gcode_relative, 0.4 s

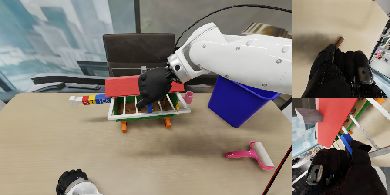R 479 -10 259, 19 0 -98, 6 -100 1, 10, tips -14 -141 199, -12 -155 192, -21 -125 110, -6 -125 109, 8 -117 98. L 260 257 9, -20 17 -97, 68 73 -1, 8, tips -5 136 201, 1 148 191, -19 123 108, -9 124 94, 8 116 92. Camera 166 -8 612, 69 1 -72, 1 -100 0

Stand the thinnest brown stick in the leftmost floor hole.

T1 G91 G1 X0.0 Y0.0 Z0.0 A0.0 B0.0 C0.0 S0.0
T2 G91 G1 X1.4 Y11.2 Z42.9 A-3.0 B-5.3 C1.9 S0.0
